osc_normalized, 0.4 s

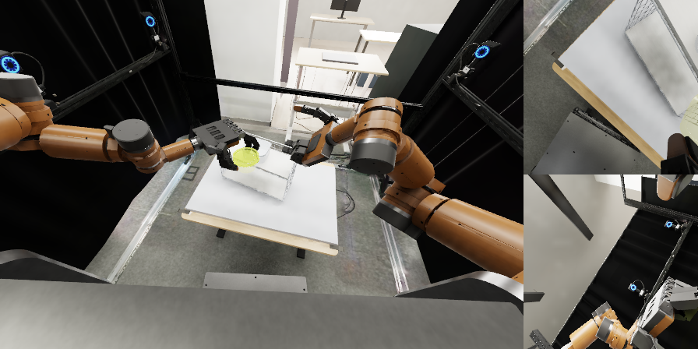R 657 -99 461, 47 80 37, 9 -46 88, 150, tips -95 -45 167, -184 -205 112, -161 -230 106, -37 -90 43, -19 -109 36. L 597 86 318, -13 -23 -96, 96 -26 -7, 81, tips -90 65 156, -136 161 142, -99 169 151, -37 90 43, -18 109 35. Base. Head 0 50. Camera 96 -4 835, 64 0 -77, 4 -100 3

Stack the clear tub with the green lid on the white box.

[0.000, 0.000, 0.000, 0.000, 0.000, 0.000, -1.00, 0.000, 0.000, 0.000, 0.000, 0.000, 0.000, 0.000, 0.000, 0.000, 0.000, 0.000, 0.000, 0.000, 0.000, 0.000, 0.050, 0.032, 0.039, -0.003, -0.010, -0.065, -0.06, 0.000, 0.000, 0.000, 0.000, 0.000, 0.000, 0.000, 0.000, 0.000, 0.000, 0.000, 0.000, 0.000, 0.000, 0.000, 0.002, 0.002, 0.001, 0.000, 0.000]
